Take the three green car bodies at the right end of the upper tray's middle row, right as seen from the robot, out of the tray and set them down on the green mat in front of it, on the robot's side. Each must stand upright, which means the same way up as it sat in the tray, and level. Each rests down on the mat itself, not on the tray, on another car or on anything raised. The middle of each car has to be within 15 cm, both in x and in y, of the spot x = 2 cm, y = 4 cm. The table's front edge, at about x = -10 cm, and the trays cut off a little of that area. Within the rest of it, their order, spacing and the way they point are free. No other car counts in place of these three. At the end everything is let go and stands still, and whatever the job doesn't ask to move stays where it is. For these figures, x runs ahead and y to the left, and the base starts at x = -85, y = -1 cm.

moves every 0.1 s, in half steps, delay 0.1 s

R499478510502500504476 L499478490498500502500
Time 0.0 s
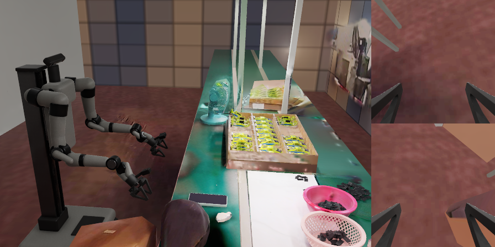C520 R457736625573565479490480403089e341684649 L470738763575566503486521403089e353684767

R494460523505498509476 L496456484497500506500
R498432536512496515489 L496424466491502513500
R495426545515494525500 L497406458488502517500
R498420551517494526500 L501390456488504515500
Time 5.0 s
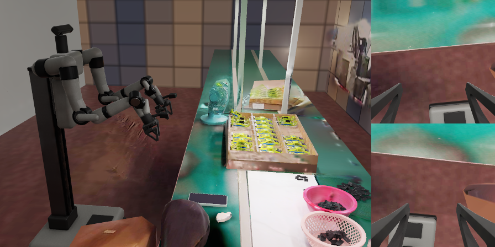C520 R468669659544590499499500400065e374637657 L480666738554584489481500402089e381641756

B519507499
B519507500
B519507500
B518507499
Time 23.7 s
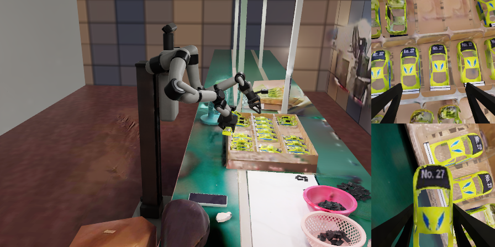C520 R562677704518590540592499461050e490598640 L620666764553584488478500402089e522641785

R455498496500492500490
R473512496499496496490
R464536503500494498490
R443552508500494502490
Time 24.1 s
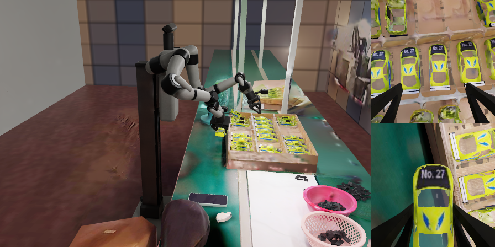C520 R551681705515590541595499468050e486592638 L620666764553584488478500402089e522641785

R462532505e498494502
R480538499e505502505
R494548499
R489558508
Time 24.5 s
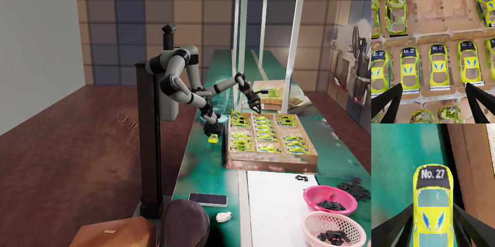C520 R546690704515591540595498469050e485595639 L620666764553584488478500402089e522641785

R478546513
R489538510
R501534504
R505530507
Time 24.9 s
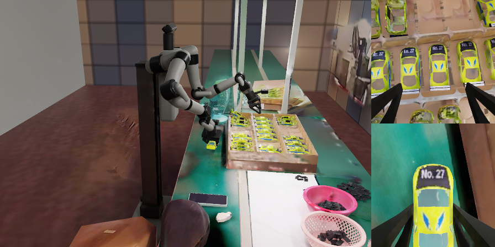C520 R542700705513590541595500469050e485600640 L620666764553584488478500402089e522641785

R503526504
R506516503
R505512505
R505512503
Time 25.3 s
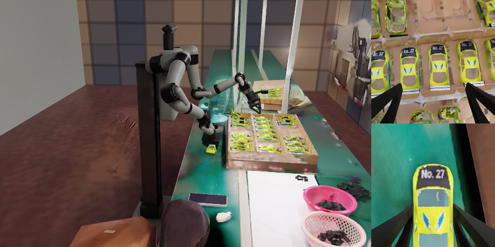C520 R542705705513590541595500469050e485604642 L620666764553584488478500402089e522641785

R505512503
R506510503
R506510501
R505506503
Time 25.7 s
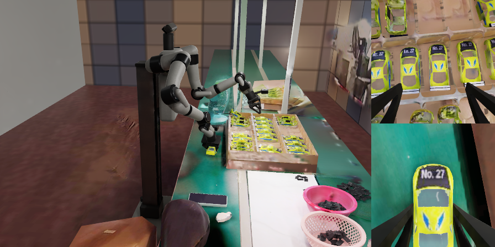C520 R542708705513590541595500469050e485606642 L620666764553584488478500402089e522641785

R504500501
hold
hold
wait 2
R502498502502500500519
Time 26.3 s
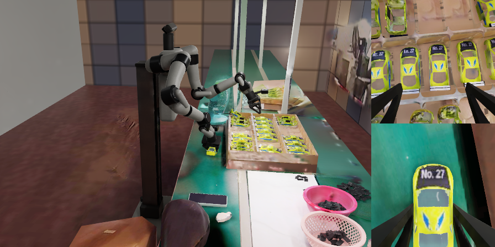C520 R542708706514590541595499469050e485607643 L620666764553584488478500402089e522641785

R502498500502500500519
R500498502500500500515
hold
hold
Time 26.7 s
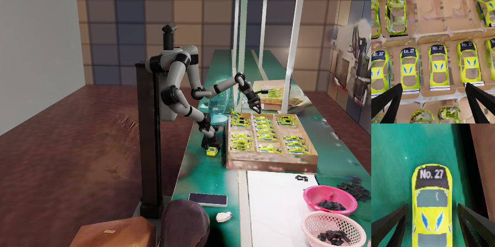C520 R543708706514590541595499469067e485607642 L620666764553584488478500402089e522641785

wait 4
R500492498
R500484500
R498470500
R500458500
R501440496
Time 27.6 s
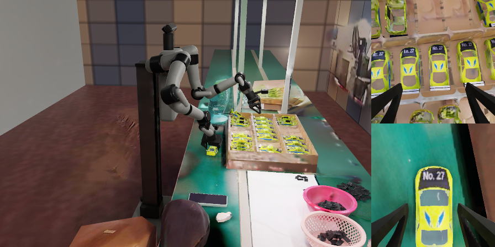C520 R542705706514590541595500469068e485604642 L620666764553584488478500402089e522641785

R501428494
R523410493500516500500
R543398488500530500500
R566412481499536496500
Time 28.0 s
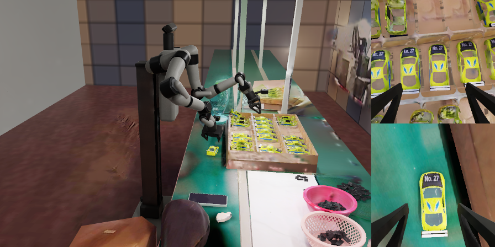C520 R545687706517590541591501459068e485596639 L620666764553584488478500402089e522641785

R575434471497538496500
R572468468498534500500
R569488476500530500500e532508510
R559496478500524498500e528508510
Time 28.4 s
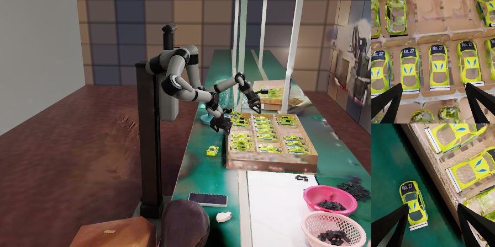C520 R558679701526590535580500440068e488593639 L620666764553584488478500402089e522641785

R559494478500524498500
R567494477502528500500
R562498479502524500500
R558500480500524500500
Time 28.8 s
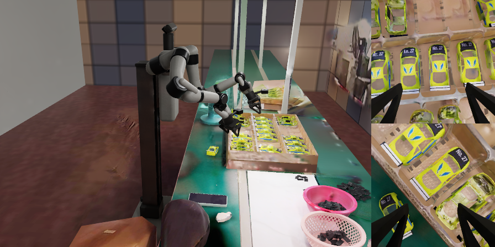C520 R572679694534590528566499425068e494598641 L620666764553584488478500402089e522641785

R562498479500528500500
R562496479502526498500
R558498482502528500500
R561502477502532502500
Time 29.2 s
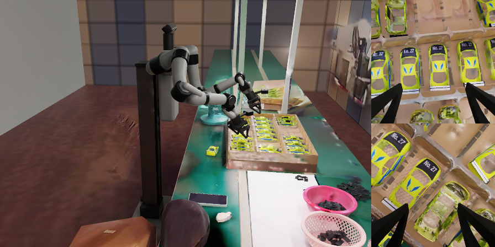C520 R583679689538590522552499414068e498603644 L620666764553584488478500402089e522641785

R545498490502522500500
R539498493502524500500e514544526
R544500486502534500500e517556536
R552502485504538499500
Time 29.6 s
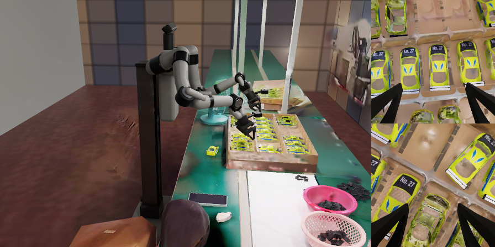C520 R593678685542590513533498406068e503612651 L620666764553584488478500402089e522641785

R547506489504536501500
R549508491504538499500e521624634
R542518510508538503500
R528508524510520503500
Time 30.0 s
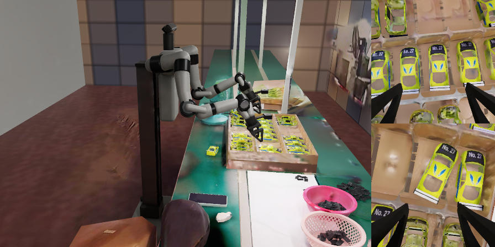C520 R604680679543590499502498400068e507632670 L620666763553584488478500402089e522641785

R531496502504518499500
R536492483500524498500
R535496489502524498500
R521496505502512500500
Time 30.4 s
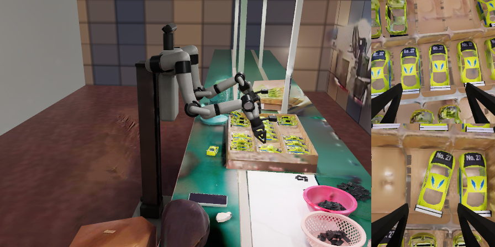C520 R610680677543590494487499401068e513635682 L620666764553584488478500402089e522641785

R520494497500510500500
R521494489500512498500
R521492491502512498500e521494537
R520494495502512498500e520494540
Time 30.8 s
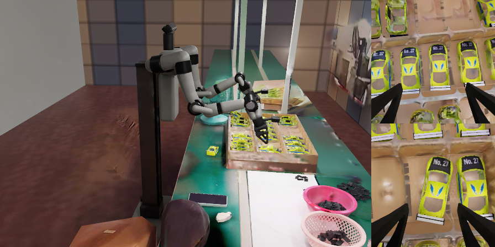C520 R613680676542590490480499402068e517634688 L620666764553584488478500402089e522641785

R517496504504510499500
R516498502502510500500
R519492491500510498500
R513492494499506496500
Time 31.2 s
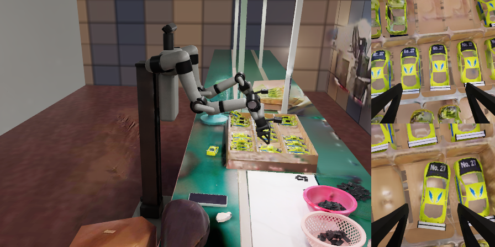C520 R616680675541591488473500404068e521633694 L620666764553584488478500402089e522641785

R508492497e506496517
R503494495e504498516
R503496506
R503498504
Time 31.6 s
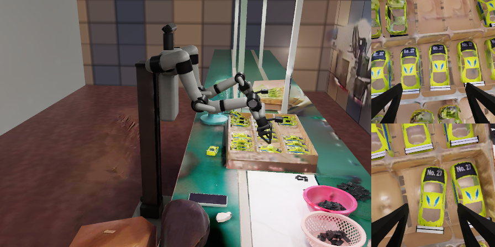C520 R617680674542590486471499404068e522632696 L620666764553584488478500402089e522641785

hold
hold
hold
hold
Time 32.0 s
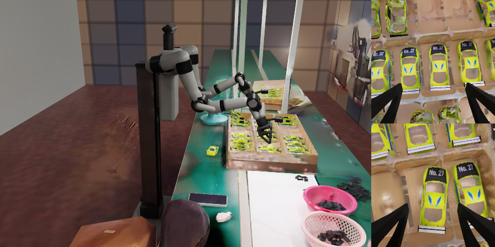C520 R617680675542590487472500404068e522632696 L620666764553584488478500402089e522641785

hold
R510514497500510500500
R518530496500520500500
R510538503498514502500
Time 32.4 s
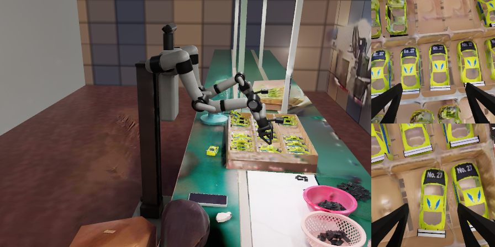C520 R618684673541590485464500407068e523631698 L620666764553584488478500402089e522641785

R507528507e512490527
R504522499e507494523
R505518507
R503518510
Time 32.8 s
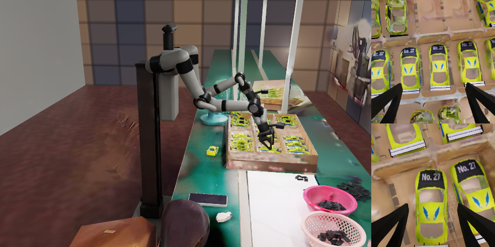C520 R619689674541590483463500407068e525629702 L620666764553584488478500402089e522641785

R500516502
R500512498e505494520
R502512500e507492523
R503512510
